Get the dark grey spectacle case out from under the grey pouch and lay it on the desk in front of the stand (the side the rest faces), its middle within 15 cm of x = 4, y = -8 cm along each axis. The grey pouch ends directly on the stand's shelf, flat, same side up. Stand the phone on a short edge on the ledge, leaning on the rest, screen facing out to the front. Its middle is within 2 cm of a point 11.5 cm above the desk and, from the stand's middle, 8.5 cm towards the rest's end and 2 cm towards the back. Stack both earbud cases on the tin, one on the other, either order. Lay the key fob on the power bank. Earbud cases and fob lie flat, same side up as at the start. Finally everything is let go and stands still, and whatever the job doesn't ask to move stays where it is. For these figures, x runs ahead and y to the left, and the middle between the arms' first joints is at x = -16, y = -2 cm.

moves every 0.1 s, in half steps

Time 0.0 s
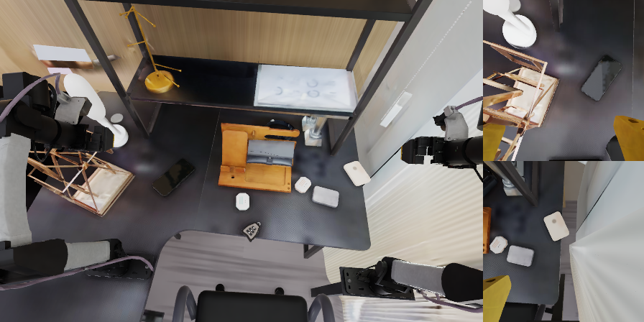C559 R618632335500588547600503494094 L399632347503589545600498495094

R485508494498490500482
R467516488498482498482
R434532480499460494491
R404534474501442490500
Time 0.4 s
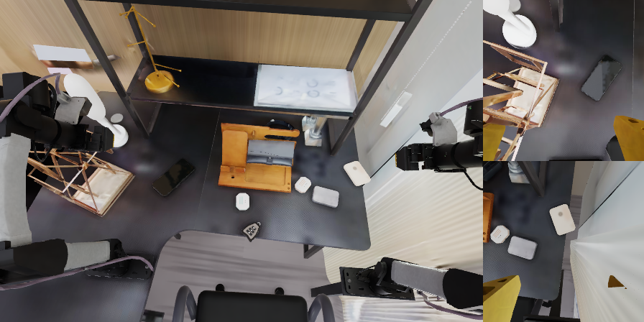C559 R612637333496590543600502506077 L399632347503589545600498495094

R375542465502420486500
R358552461502408484500
R348562457500402484500
R350566458498400484500
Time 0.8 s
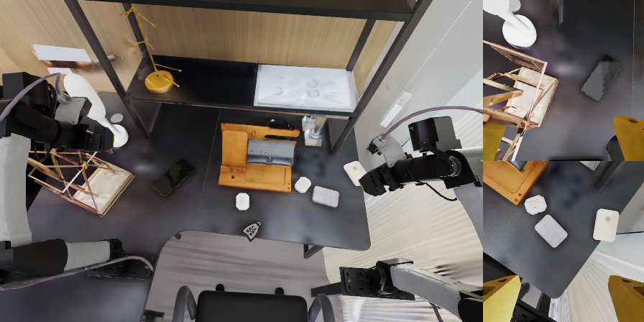C559 R587648326481592535583496556077 L399632347503589545600498495094

R352566458498400482500
R352568458498400482500
R352574460498402482500
R352578460496402479500
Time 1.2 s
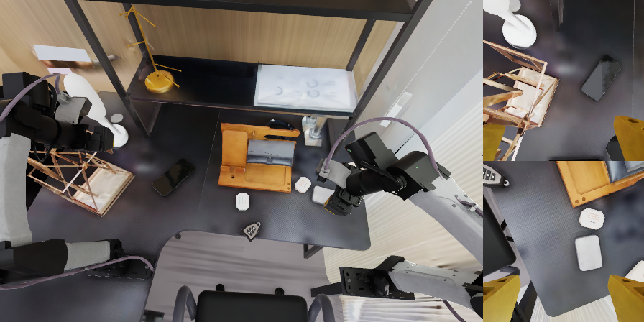C559 R560660318473594519539493592077 L399632347503589545600498495094

R352576458496400479500
R352574460496398481500
R347564463500396486500
R335552468501394494500
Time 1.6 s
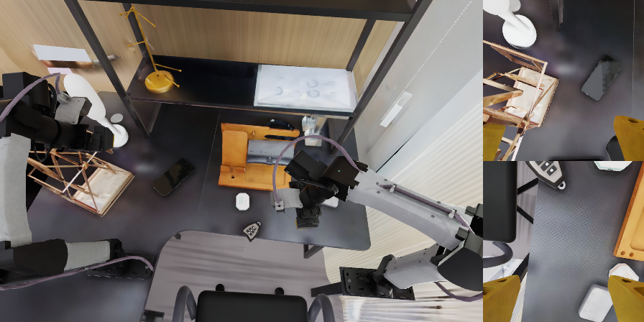C559 R538676311483598499484498599077 L399632347503589545600498495094

R331548465498394496500
R331550463496394498500
R371558468496418500500
R407568473496440503500
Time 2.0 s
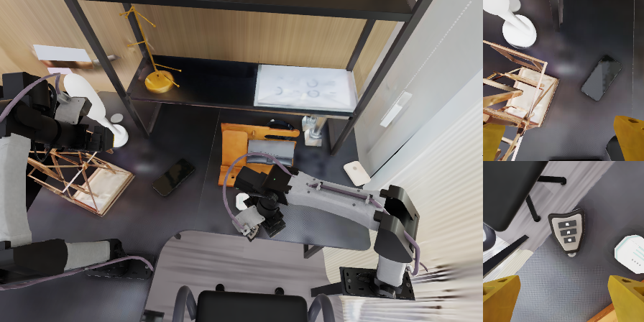C559 R515688306492599490439503579077 L399632347503589545600498495094

R448556484497466506500
R461540491499480508500
R475516493499490508500
R485508488496494503500
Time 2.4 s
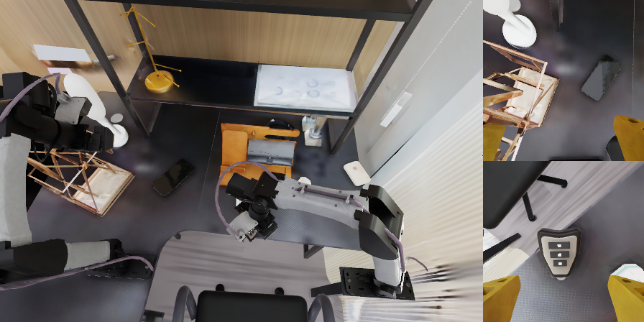C559 R510694306491599490431501573077 L399632347503589545600498495094

R492508487494496501500
R492508487494496501500
R492508487494498501500
R494508487
R493506489
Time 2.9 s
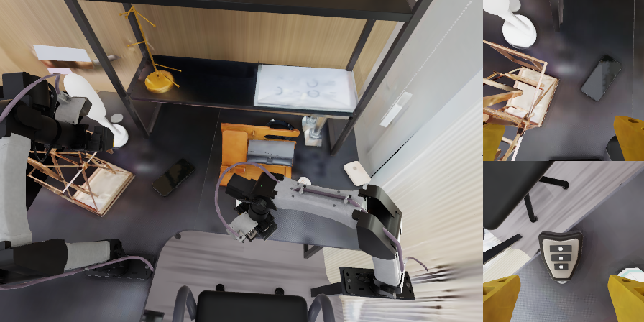C559 R510695305491599488431502572077 L399632347503589545600498495094

R495502491
R495500495
hold
hold
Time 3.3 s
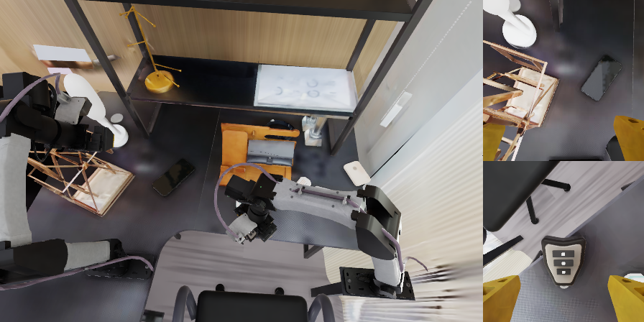C559 R510695304491599487430503572077 L399632347503589545600498495094

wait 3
R498512500
R496524498
R499544492
R506562485497500494500
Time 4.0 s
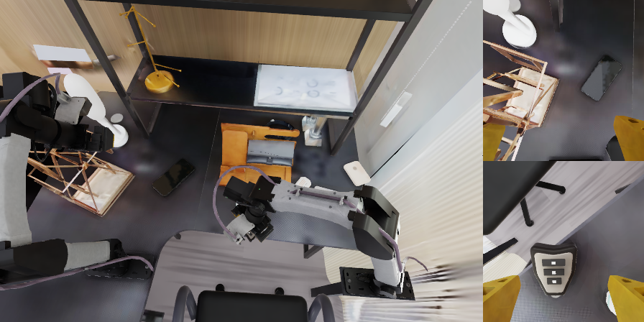C559 R507699304487599488430499571077 L399632347503589545600498495094

R512562485497500492500
R514552488497502492500
R513530494498502496500
R511514495
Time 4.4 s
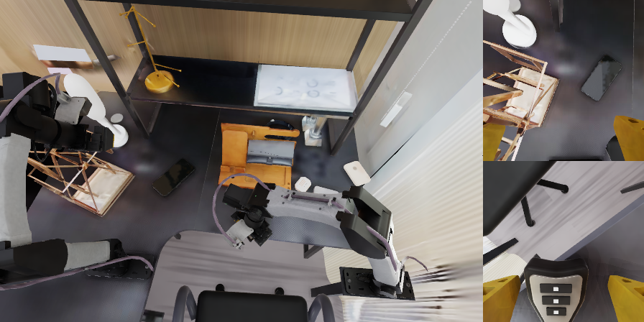C559 R507706303489599487429501570077 L399632347503589545600498495094

R510508497
R510504497
R510504497
R510504497
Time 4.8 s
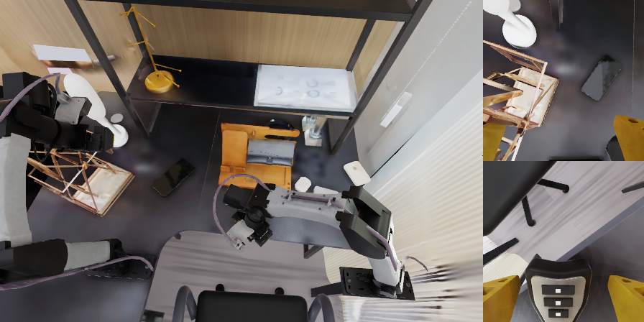C559 R508706303490599487429502570077 L399632347503589545600498495094

R508502499
R504500500
hold
hold
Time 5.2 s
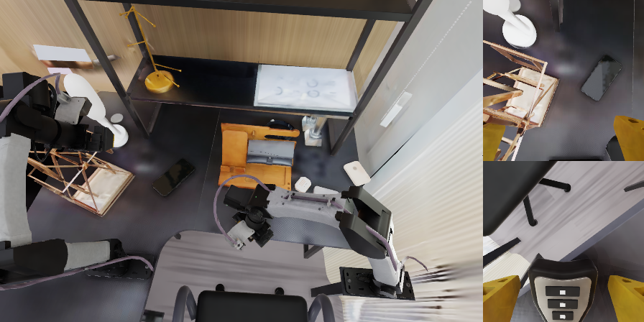C559 R508707302491599487430503571077 L399632347503589545600498495094

hold
R500498502500500500460
R500496502500500500460
R500498502500500500480
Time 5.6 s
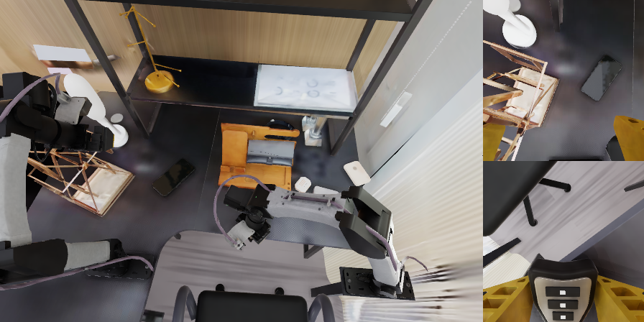C559 R508707302491599487430503571048 L399632347503589545600498495094

R500498502500500500488
R500498502500500500488
R500496502500500500488
R489466507503500504490
R476436513507500511490
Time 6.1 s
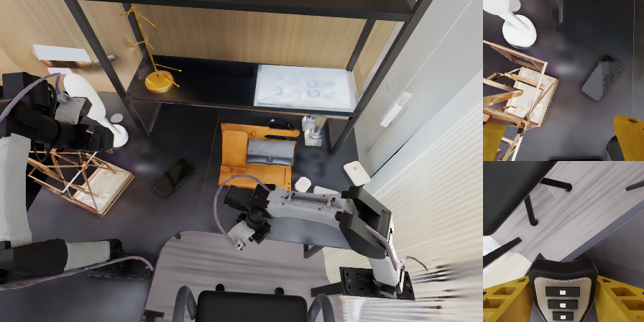C559 R509707302492599486430504571048 L399632347503589545600498495094

R496410518507506511490
R515388524507510511490
R569392529507520509490
R610408540507530511490
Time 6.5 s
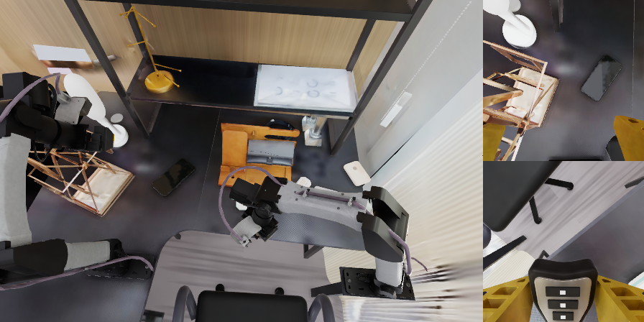C559 R516694303490599487433503574048 L399632347503589545600498495094

R654434539505538507490
R669452533502540502490
R669462535502540500490
R666466540502540502490
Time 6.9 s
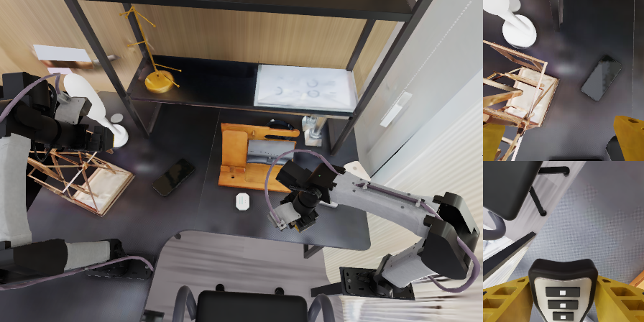C559 R544687309487599490454503589048 L399632347503589545600498495094

R665474554502538502490
R659480564502534502490
R649490581504532502490
R642498590504530502490
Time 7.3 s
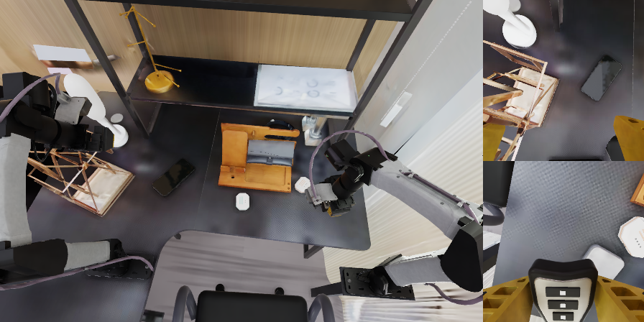C559 R572684321485599494480503598048 L399632347503589545600498495094

R631508602502528502490
R619514617502526502490
R609516634504526502490
R606514642506526503490
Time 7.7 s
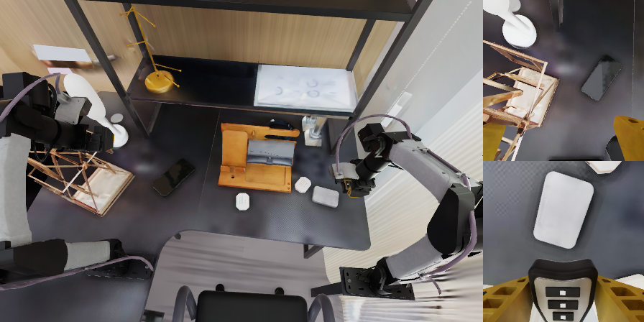C559 R593688340485599495501505600048 L399632347503589545600498495094

R598514637506526503490
R591516626506528503490
R561540580502518502490
R536566537498510504490
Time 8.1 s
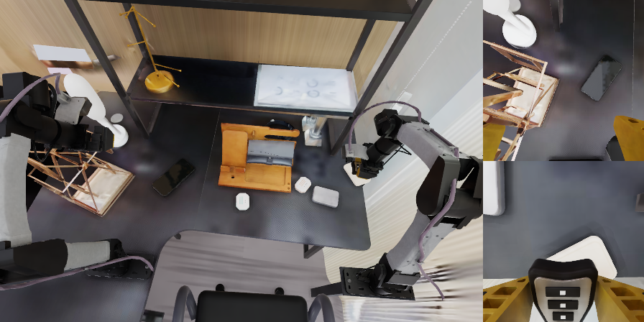C559 R606694357484599498515504599048 L399632347503589545600498495094

R514560518500504502490
R508546513502502502490
R505530507
R505526507500500502490
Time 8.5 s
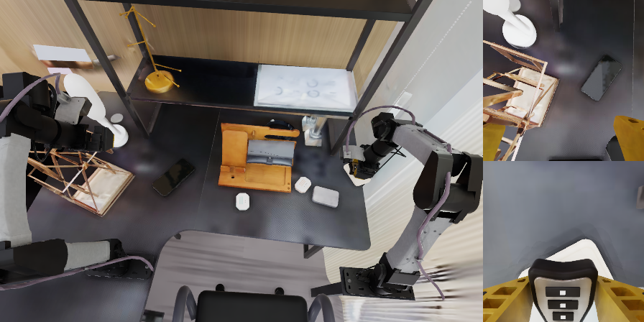C559 R607700360484599500516502599048 L399632347503589545600498495094

R506520503
R504516498
R504514497
R504512497
R504512497
R504512497
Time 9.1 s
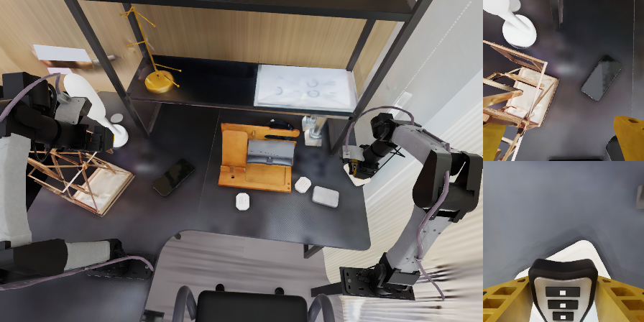C559 R607701360484599500516502599048 L399632347503589545600498495094

R504512497
R502508496
hold
hold
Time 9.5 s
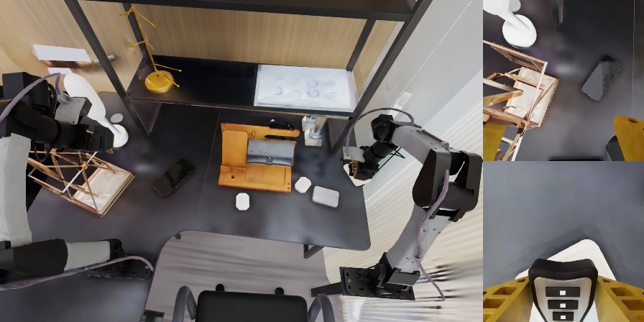C559 R608702360483599499516503599048 L399632347503589545600498495094

hold
R500500500502500500529
R500500500500500500529
R500500498500500500518
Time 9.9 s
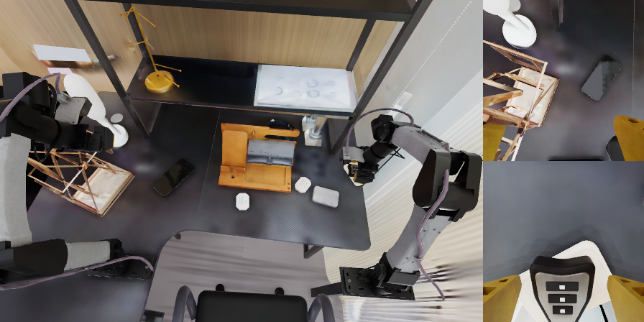C559 R608702360483599500516503599075 L399632347503589545600498495094

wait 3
R503468510506500499500
R506438521512500499500
R493418505510504501505
R483398494511508505505
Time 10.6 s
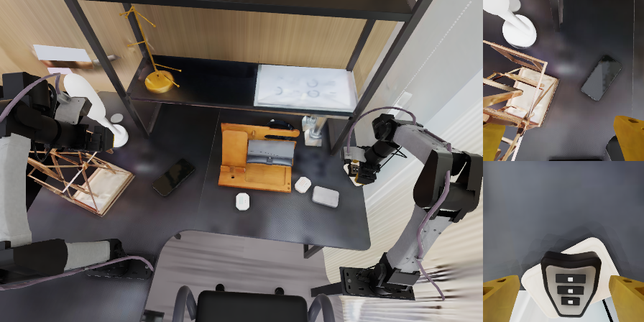C559 R607699357482598497516506598079 L399632347503589545600498495094

R443402459518524516500
R407416436525540525500
R363440419522554537500
R330458423519562547500
